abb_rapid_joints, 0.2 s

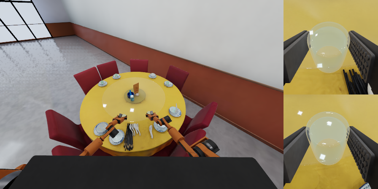R joints 133 -97 -117 -27 3 20 14, 672 -85 128, 74 19 -65, 25 -97 0, 45. L joints -95 -98 116 -65 29 26 -32, 636 203 125, 74 -18 -65, -23 -97 1, 47. Torso joints 180. Base. Camera 54 3 1007, 73 0 -68, 1 -100 1
T_ROB_R: MoveAbsJ [133.5,-97.0,-117.4,-26.7,2.9,20.4,14.4], vmax, fine, tool0;
T_ROB_R: g_MoveTo 44.9;
T_ROB_L: MoveAbsJ [-95.2,-97.6,115.6,-64.6,29.4,26.3,-32.2], vmax, fine, tool0;
T_ROB_L: g_MoveTo 46.9;
Set_torso [180.0];
Set_base [0.0,0.0,0.0];

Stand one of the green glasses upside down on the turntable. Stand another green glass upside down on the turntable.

T_ROB_R: MoveAbsJ [135.4,-97.5,-119.1,-23.4,7.9,18.6,11.0], vmax, fine, tool0;
T_ROB_R: g_MoveTo 34.5;
T_ROB_L: MoveAbsJ [-97.2,-98.3,115.1,-61.8,29.6,25.4,-32.6], vmax, fine, tool0;
T_ROB_L: g_MoveTo 38.6;
Set_base [-0.2,0.2,0.0];
